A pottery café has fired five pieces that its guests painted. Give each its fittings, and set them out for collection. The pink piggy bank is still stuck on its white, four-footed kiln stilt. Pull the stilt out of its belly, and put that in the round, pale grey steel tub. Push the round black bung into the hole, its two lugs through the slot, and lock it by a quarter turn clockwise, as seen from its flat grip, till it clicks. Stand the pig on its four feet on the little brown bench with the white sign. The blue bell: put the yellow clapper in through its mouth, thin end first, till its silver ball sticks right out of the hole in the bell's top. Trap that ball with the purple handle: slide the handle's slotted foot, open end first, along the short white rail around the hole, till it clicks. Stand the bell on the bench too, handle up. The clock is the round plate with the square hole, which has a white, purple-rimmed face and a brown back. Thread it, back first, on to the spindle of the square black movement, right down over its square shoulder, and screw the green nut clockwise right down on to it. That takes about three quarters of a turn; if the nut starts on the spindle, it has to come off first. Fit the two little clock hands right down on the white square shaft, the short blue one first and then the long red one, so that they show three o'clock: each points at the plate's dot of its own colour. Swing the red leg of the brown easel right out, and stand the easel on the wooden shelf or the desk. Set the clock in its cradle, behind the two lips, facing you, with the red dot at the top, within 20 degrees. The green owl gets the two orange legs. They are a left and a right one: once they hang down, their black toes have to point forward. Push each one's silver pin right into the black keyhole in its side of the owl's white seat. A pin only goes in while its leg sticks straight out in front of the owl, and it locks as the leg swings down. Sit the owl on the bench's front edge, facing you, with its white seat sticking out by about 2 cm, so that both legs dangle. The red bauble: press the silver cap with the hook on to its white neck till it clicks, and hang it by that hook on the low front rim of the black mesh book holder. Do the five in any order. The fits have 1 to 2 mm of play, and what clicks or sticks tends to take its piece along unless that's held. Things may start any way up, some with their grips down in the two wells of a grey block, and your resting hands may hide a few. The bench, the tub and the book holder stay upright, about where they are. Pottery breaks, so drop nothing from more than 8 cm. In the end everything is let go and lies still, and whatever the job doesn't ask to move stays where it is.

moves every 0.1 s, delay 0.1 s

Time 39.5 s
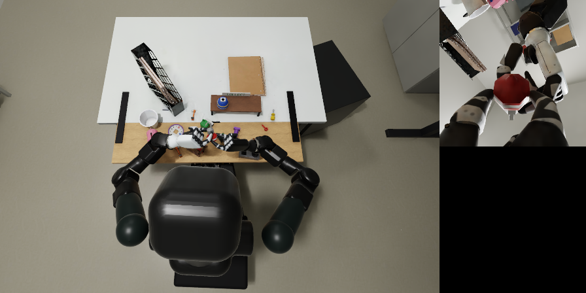C571 R496720339408491537472450418042e591730294 L492714343587511547545445430025e401741297

R500503497 L498497502
R500503497 L498497502
R499503497 L498497502
R499503497 L498498502
R500502498 L499498502
R500502498 L499498502
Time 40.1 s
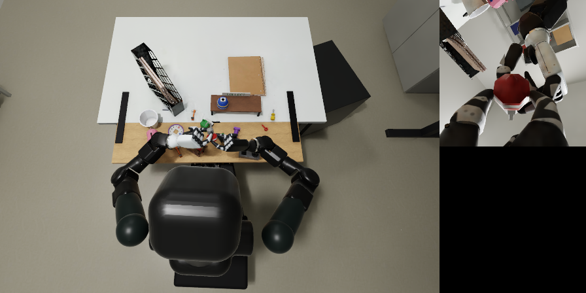C571 R496721338408491537472451418042e592730294 L492714344587511548545445430025e401741298

L499498501
R500498502 L501503498
R500498502 L502503498
R500498502 L502503498
R500499502 L501502498
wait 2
L499498499503498499490
L498496500506497499490
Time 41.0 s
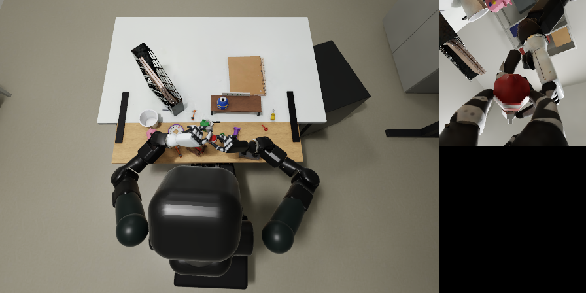C571 R495722337407491536473450418042e592730294 L491713345586510549546446430025e400741298

L500500498504498500490
L502502496
L502502497
L502503497
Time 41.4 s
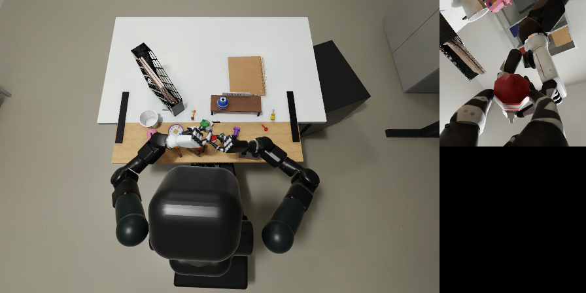C571 R495722337407491536473450418042e592730294 L491713344586508551548448429025e400741297

L502504497
L502505496
L502505496
L503506496
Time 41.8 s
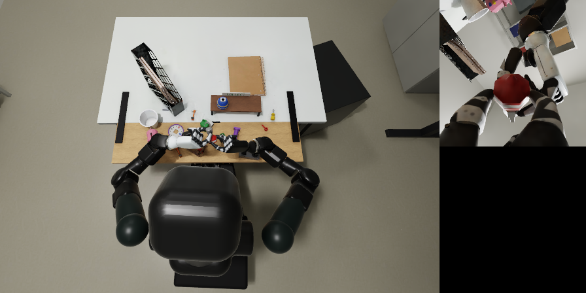C571 R495722337407492536473450418042e592730294 L491714343585508551548448429025e401742296

L503507496
L502505497
L502504497
L502503498
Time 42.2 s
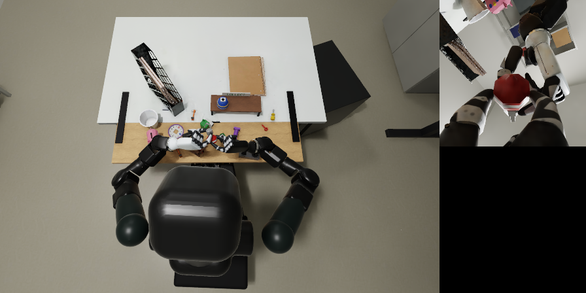C571 R495722337407492536472450418042e592730294 L491715343585507552548448429025e401743295

L502502498
L502502498
L502502498
L502502498
L501501498
hold
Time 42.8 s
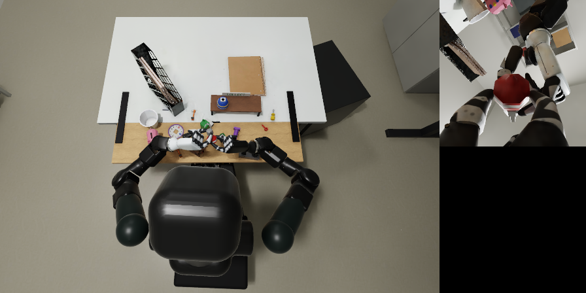C571 R495722337407492536472450418042e592730294 L491715343585507552548448429025e401743295

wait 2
R500494503500501502490 L502506497499502501490
R500490504501502502490 L503511495498503502490
R500491504 L503510496499502502490
R501490506501501502490 L503510495499502502490
R501488507501502503490 L504512494498502503490
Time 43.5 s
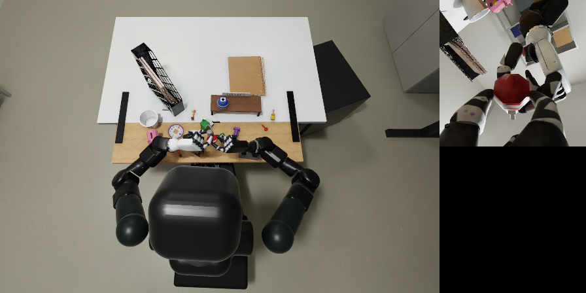C571 R495722337407492536472450418042e592730294 L492716342586507551547448429025e401743295

R500485507502502504490 L505513493498503503490
R500484508502502504490 L505514493498503503490
R501482509502502504490 L505516492498503504490
R501479510502503505490 L506518490497504504490
R501478510502503505490e495501503 L507519490497504505490
R501479511502503505490 L507518490498504505490
R501479511503503506490 L507518490498504504490
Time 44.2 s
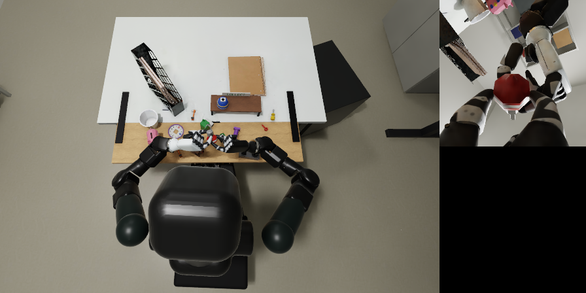C571 R495722337407493536472450418042e592730294 L492716342585507552547448429025e401744295

R501479510503503506490 L507518489498504505490
R501479509503503505490 L507519489497505505490
R502479509503503505490 L507519490497504505490
R502480510503503505490 L507519489497504505490
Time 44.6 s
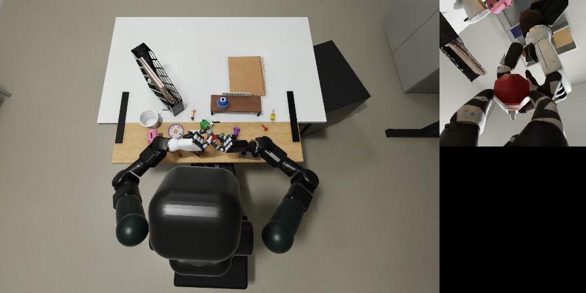C571 R495722337407493536472450418042e591731293 L491716342585507552547448429025e401744295

R502480510503503505490 L507519489497505505490
R502480510503503505490 L507519490497504505490
R502479510503503505490 L507519489497504505490
R502479510503503505490 L507518489497505505490
R502479510503503505490 L507519490497504505490
R502487506502502504490 L505512492498503503490
R502492504501501502490 L503506495499503502490
R502495502 L502503496499502501490
R502498502501501501490 L501501498500501501490
R501500501500501500490 L500498500
R501502500500500499490 L500496501500500499490
R501503501 L499496502
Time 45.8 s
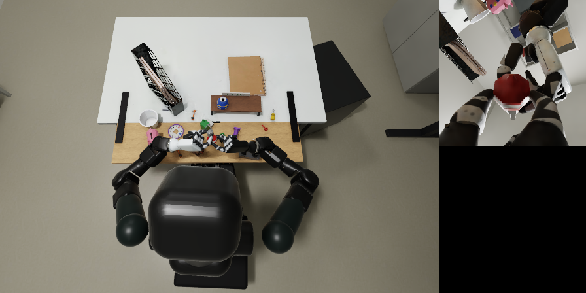C571 R496722337407493536472450418042e591731293 L492716342586508551547448429025e401744295

R500505499499500499490 L498494503501499498490
R499507497499499499490 L497492504
R499507497 L497492504
R499505497499499499490 L497492504
R499506496 L497492504501498498490
R499506496 L497493503e503503499
R499505497 L497494503
R499505497 L497493503
R500505497 L497493503
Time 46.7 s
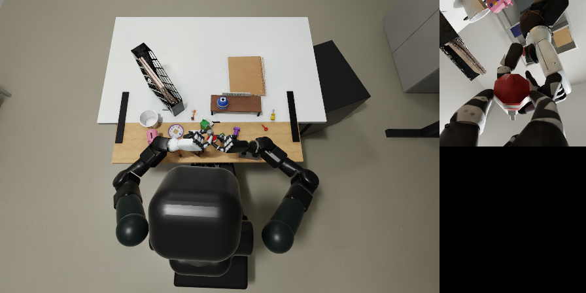C571 R496722337407492536472450418042e591731293 L492716342585508552548448429025e402744294

R500504497 L497494503
R500504498 L498495503
R499503498 L498495503
R500503498 L498496502
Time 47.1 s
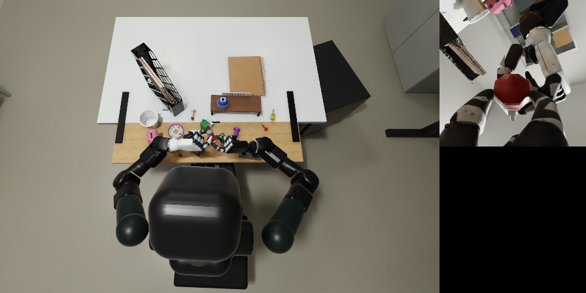C571 R495723337407493536472450418042e591731293 L491715342585507552548448429025e402744294

hold
R500497502
R500497501
R500498501
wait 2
L498497504
L496493508
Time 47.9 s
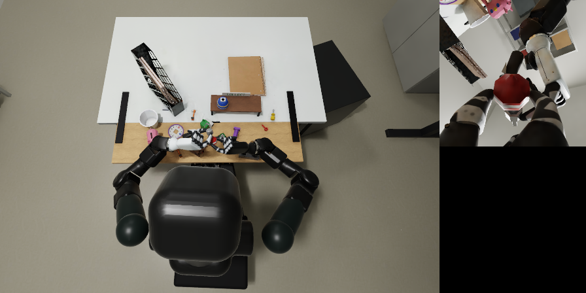C571 R495724336407494535472450418042e591731293 L491714343585505552547448429025e402744295

L495493509498500501490
L494495509496500502490
L497500504498501502490
L500503499
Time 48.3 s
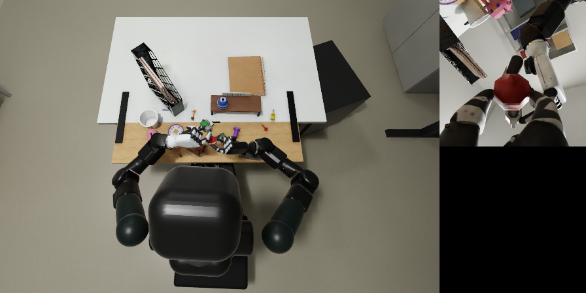C571 R495724336407494535472450418042e591731293 L490712345585508551547446430025e401742296

L502505496
L502506496
L502507496
L501507496
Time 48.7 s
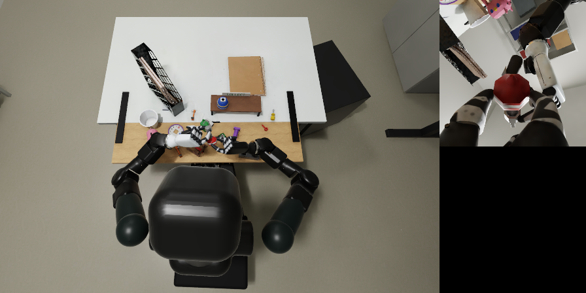C571 R495724336407494535472450418042e591731293 L490713345585508552547446430025e401742296

L501505497
L501503497
L501502498
L501502498
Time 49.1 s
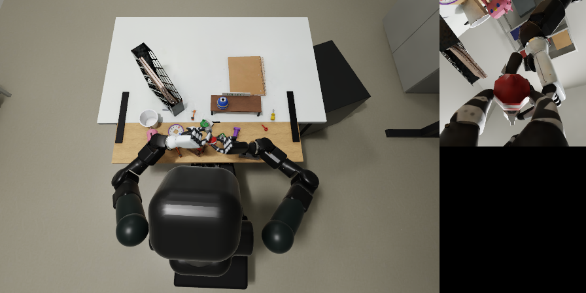C571 R495724336407494535472450418042e591731293 L490714344585508552547446431025e401743296

L501502499
L501501499
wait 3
L501500499499501500490
L501498500
L501500498
L501502496
L501504496
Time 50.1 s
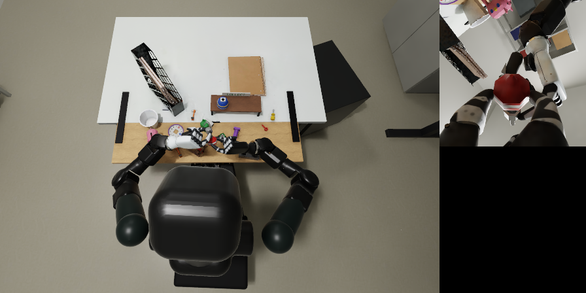C571 R495724336407494535472450418042e591731293 L490714344585508551547446430025e401743295

L501506496
L501504497
L502504497
L502505496
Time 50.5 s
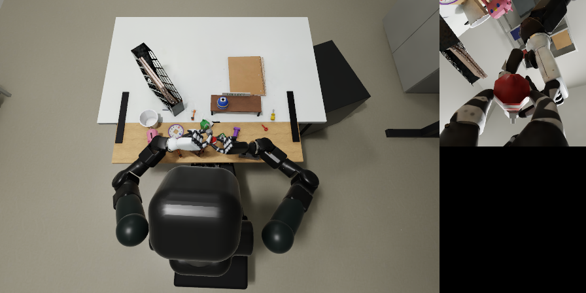C571 R495724336407494535472450418042e591731293 L491716342586509551547446430025e401744294

L501504497
L502505496
L502505496
L502504496
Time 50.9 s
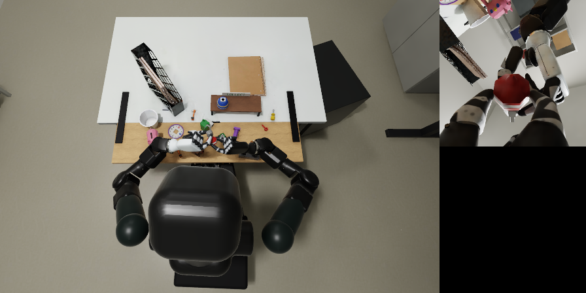C571 R495724336407494535472450418042e591732293 L491717342585509551547446431025e401745293

L502503497
L502502497
L502502497
L502502498
L501502498
L501501498
L500500500
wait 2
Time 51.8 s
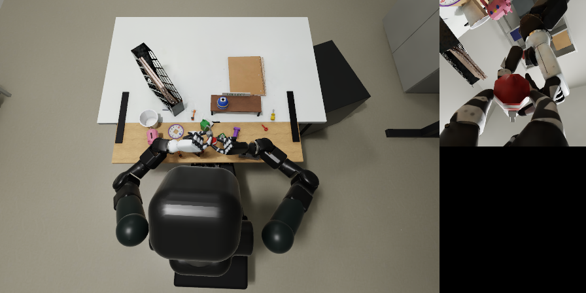C571 R495725336407494535472450418042e591732293 L491718341585508552547446431025e401745293

hold
hold
hold
hold
hold
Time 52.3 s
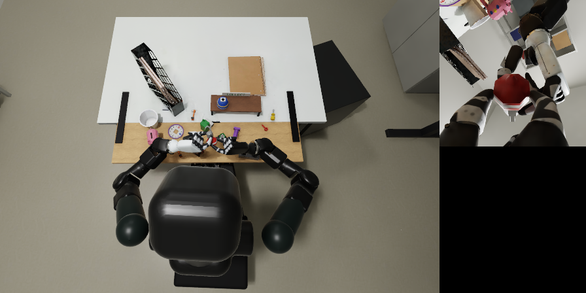C571 R495724336407494535472450418042e591732293 L492719340586509550547446430025e401745293

L498498502
L498498502
R500495502 L500504500499499501490
R499489504501501501490 L501511497499500503490
R500484506502501503490 L503513494499502503490
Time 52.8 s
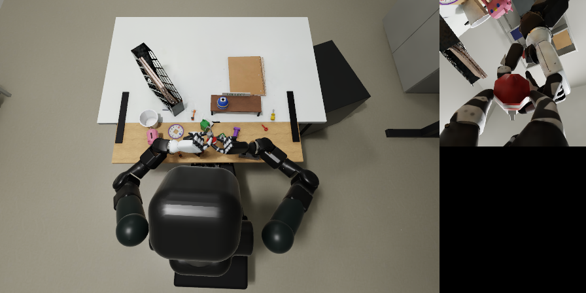C571 R495724336407495535472450418042e591731293 L491719341585509551547445431025e401745293

R500481508503502504490 L505516491498504504490
R501479509503503505490 L507520488498504505490
R502475511503503506490 L508522486497505506490
R502475512503504506490 L508523486497505506490
R502475512503504506490 L508524486497505506490
R502475512504504506490 L509523486497505506490
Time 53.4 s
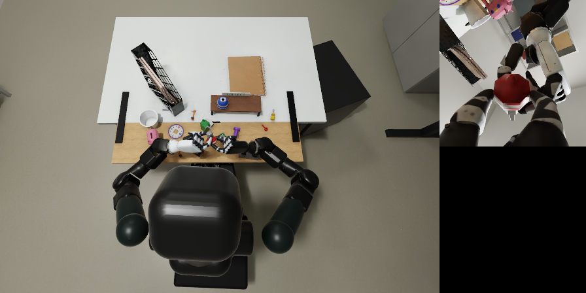C571 R495724336407495536472450418042e591731293 L491718341585509551547445431025e401745293

R502475512504503506490 L509523486497505506490
R503482510503503505490 L506516489498504505490
R503488507502502503490 L505512491499503504490
R503490505502501503490 L504509493499503503490
R503492504502501502490 L504507495499502502490
R502494502501501502490 L503505496
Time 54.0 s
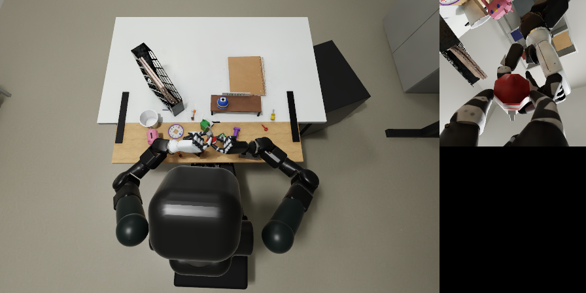C571 R495724336407495535472450418042e591731293 L491718341586509551547445431025e401745293

R502496501501501501490 L502503498500501501490
R501499501 L501501499
R501501500500500500490 L500498500501500500490
R501502499
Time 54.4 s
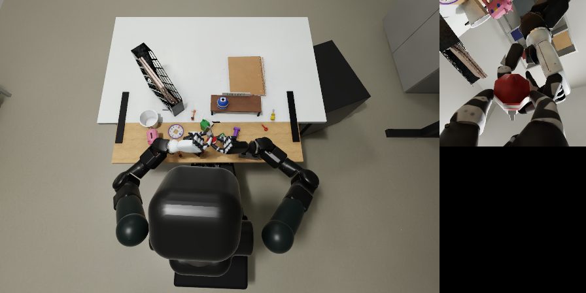C571 R495724336407494535472450418042e591731293 L491718341586509551547445431025e401745293

R500502498 L499498500
R500503498499499499490 L499497501501499499490
R500502498 L499498501
R500501498
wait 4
L500500500500500500535
L500500500500500500535
L500499500500500500521
L500500500500500500506
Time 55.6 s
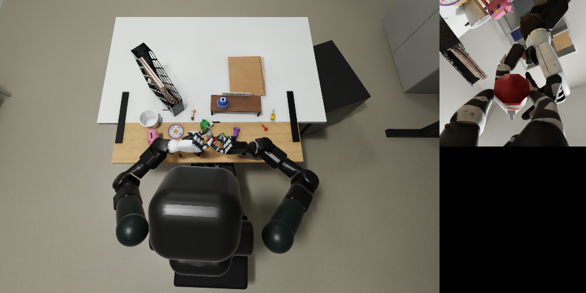C571 R495724336407495535472450418042e591731293 L491718341586509551547446431046e401745293

hold
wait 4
L495483506
L490465512500500501500
L489454501
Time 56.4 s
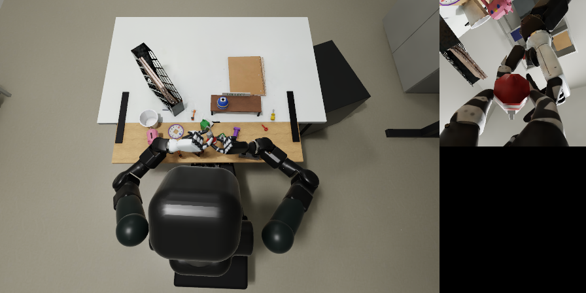C571 R495724336407495535472450418042e591731293 L490713343586510550547444432047e400743294

L490452488
R487509513502506495490 L495476472
R474517527505512490490 L498498466501501502500
R464522534507515486490 L500512472
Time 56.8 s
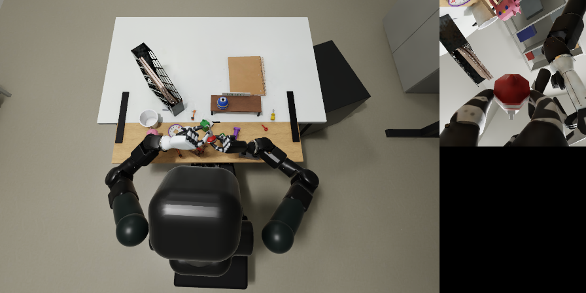C571 R492729342410502544460454420042e589731295 L487700335586508551547446430048e395739296

R458521537507516486490 L500515481499501501500
R456521538507516486490 L500510492
R454521537508516485490 L500505497
R452520536508516485490
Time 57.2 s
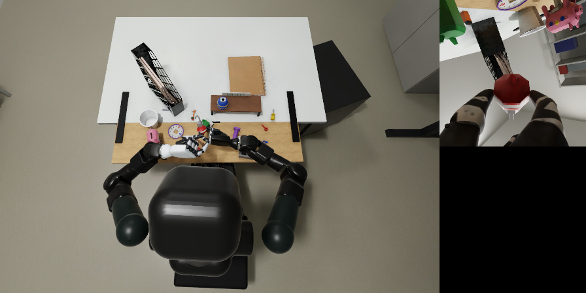C571 R481740357425515564435471430042e578732301 L487704331586509551547446430048e394741292

R451518536507515486490
R450517534507514487490
R450517533507514487490
R453513525505509491490
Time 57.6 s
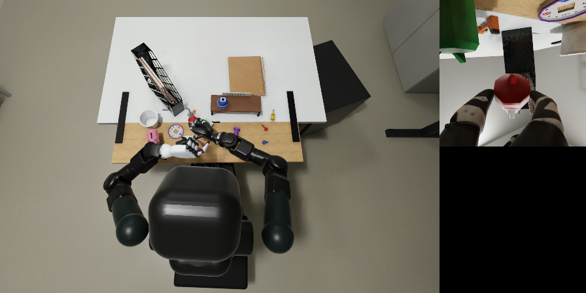C571 R467753376451525584413496450042e557732309 L487705331586509551547446430048e394741292

R457509519504504495490
R467504513503501499490
R475503509
R484500503
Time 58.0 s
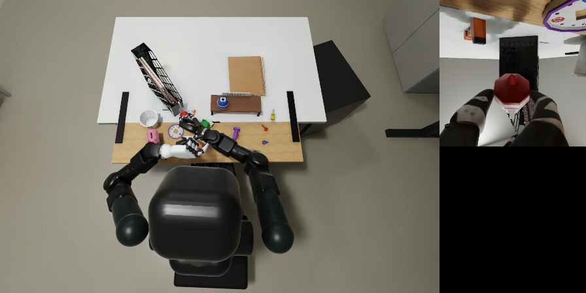C571 R457757383456526586411501454042e541730311 L487705331586509550547446430048e394741292

R492498500
R496496499
R498497501
R499497501
R499497501
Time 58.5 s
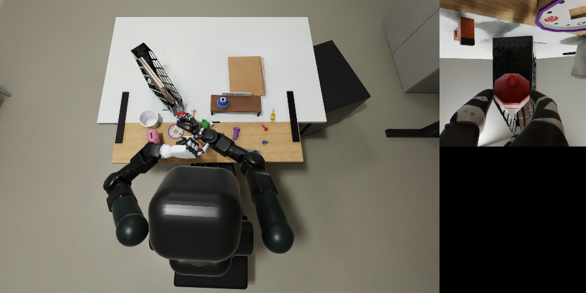C571 R454758384456525586411501454042e537730311 L487705331586509550547446430048e394741292

hold
hold
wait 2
R499501502
R498503504
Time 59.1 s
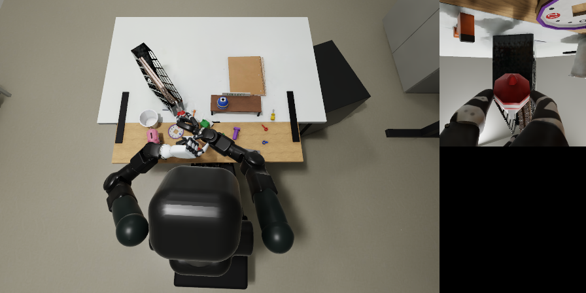C571 R454757384456525586411501454042e537729311 L487705331586509550547446430048e394741292

R497504505501499500490
R496504502
R497506500
R497507499
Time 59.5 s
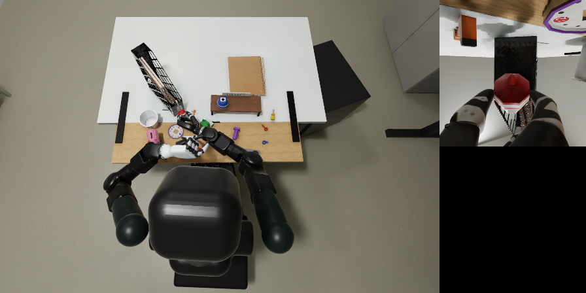C571 R454759386455524586412502453042e535729311 L487705331586509550547446430048e394741292

R498508499
R499509498
R499509497
R499510497
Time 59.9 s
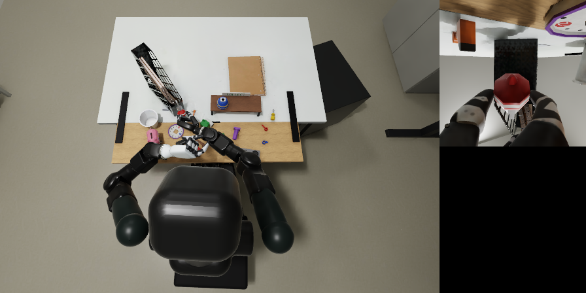C571 R454760387455523586412502453042e533729311 L487705331586509550547446430048e394741292

R499509497
R499509497
R500509497
R500508497
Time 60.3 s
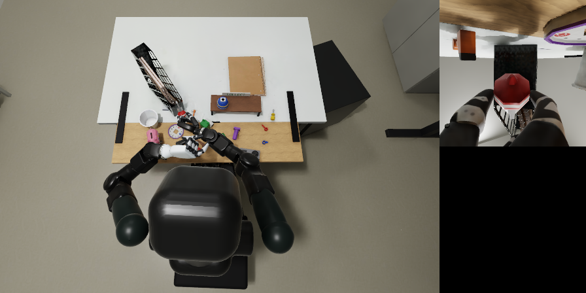C571 R454763386455523586412502453042e532730310 L487705331586509550547446430048e394741292

R500507497
R500506497
R499505497
R499504498
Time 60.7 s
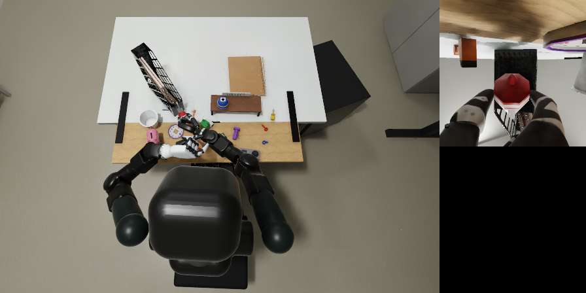C571 R454764386455523586412502453042e531730310 L487705331586509550547446430048e394741292

R499503498
R499502498
R500502498
R500502498
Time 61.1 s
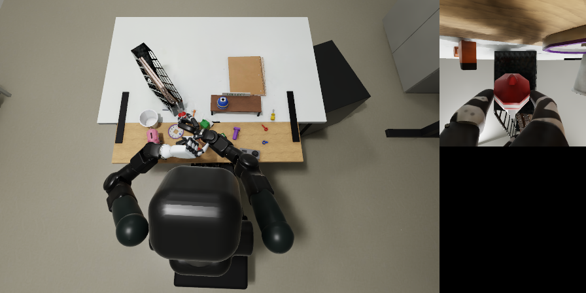C571 R454764386455523586412502453042e531731309 L487705331586509550547446430048e393741292

R501502500
R501502501
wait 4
R499499499500500500528
R500500500500500500528
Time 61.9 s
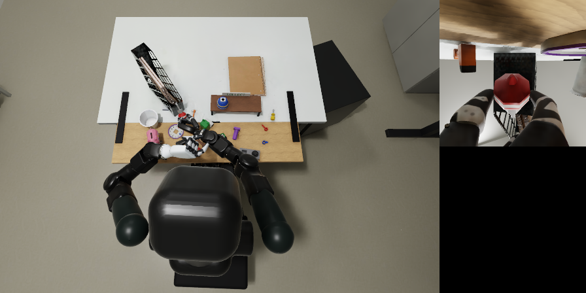C571 R454765386455523586412502453042e531731309 L487705331586509550547446430048e393741292

R501501501500500499521
R501500501500500499506
hold
hold
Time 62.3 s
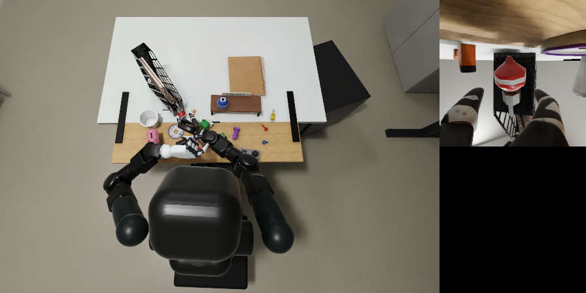C571 R454765386455524586412502453056e534731310 L487705331586509550547446430048e393741292

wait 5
R508485491
R515468483499501500500
R538462489499505500500
R560467500497509500500
R572479505496511499500
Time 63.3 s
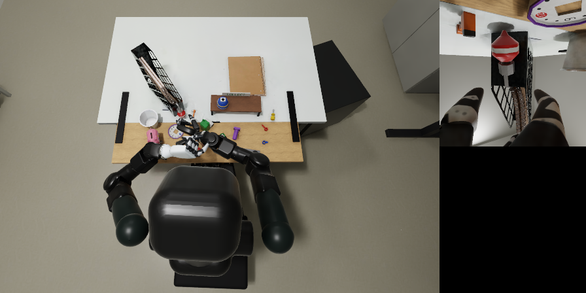C571 R458753378456525586411501454056e545731311 L487705331586509550547446430048e393741292

R576487506496512498500e563488501
R575495504495512498483e561485498
R575496504496512497483
R575495506496512497493
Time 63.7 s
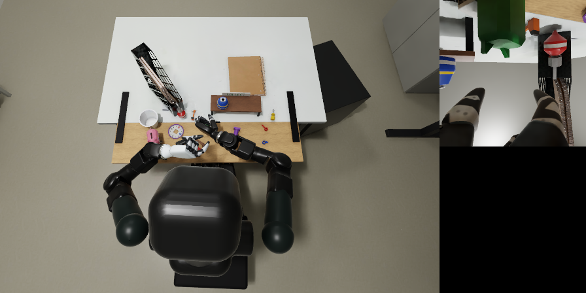C571 R487748378471533590405500470047e569727309 L487705331586509550547446430048e393741292

R574496505496512498500e553480490
R575504503495513498500e552478488
R576504504496513498500
R576504504496513498500
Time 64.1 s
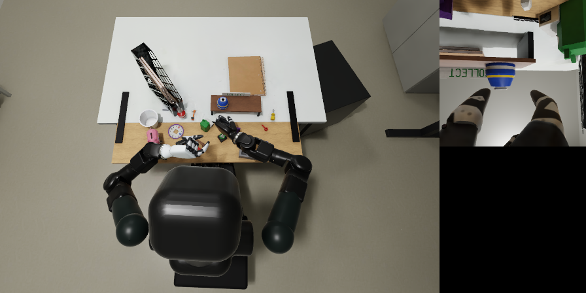C571 R512749377485540590401500484047e586721304 L487705331586509550547446430048e393741292

R574509502495513498500
R574516500494513498500e539482479
R574518500495512498500e536481479
R574515503496512497500
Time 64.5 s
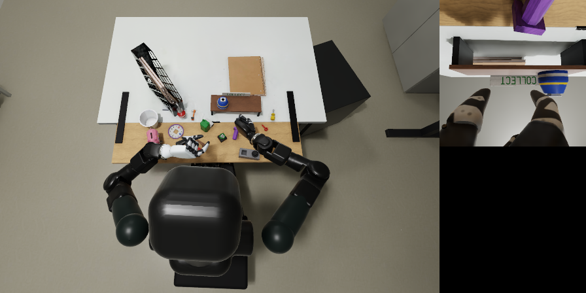C571 R534753376497546589400500497047e598717298 L487705331586509550547446430048e393741292

R572515503496513498500
R568521500495512499500
R563524498495511499500
R553524498496510499500
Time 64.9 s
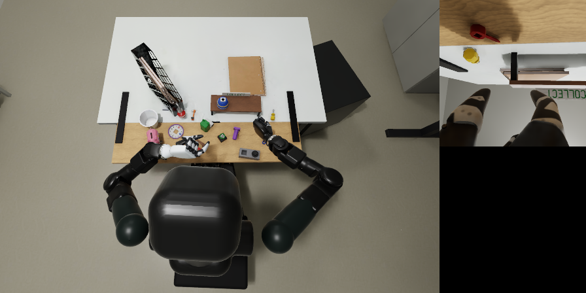C571 R561761376512551585401503512047e607714289 L487705331586509550547446430048e393741292

R543523498496508500500
R529518498497505500500
R521514498498504500500
R510507499
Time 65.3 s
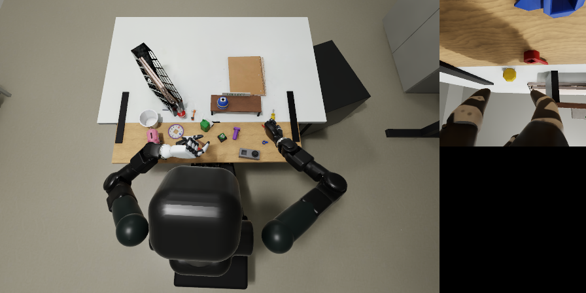C571 R573767376519554582402504520047e610714285 L487705331586509550547446430048e393741292

R504503499
hold
hold
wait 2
R499501513
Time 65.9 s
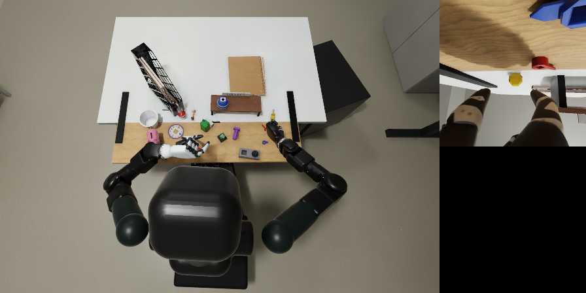C571 R574768375519554582402504520047e610715286 L487705331586509550547446430048e393741292

R499502524
R498500521
R492501519
R494505517
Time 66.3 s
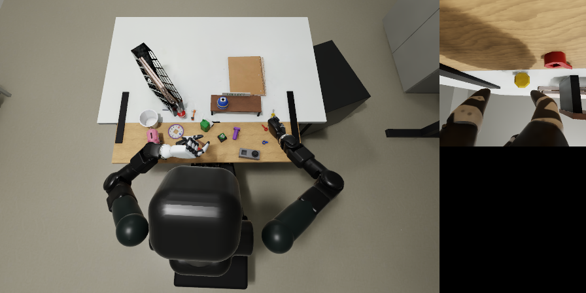C571 R577770381521555581403504522047e607715288 L487705331586509550547446430048e393741292

R497506516
R495504513
R495504509
R496505506
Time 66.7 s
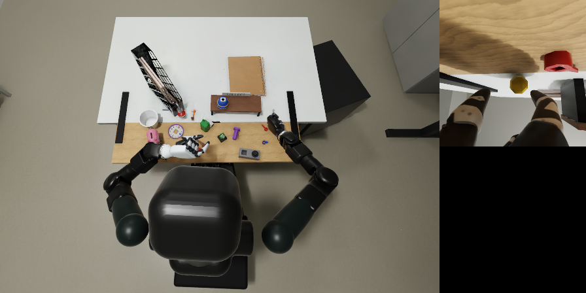C571 R577772386520555581403503522047e604717292 L487705331586509550547446430048e393741292

R497506504
R497507503
R497507503
R497506503
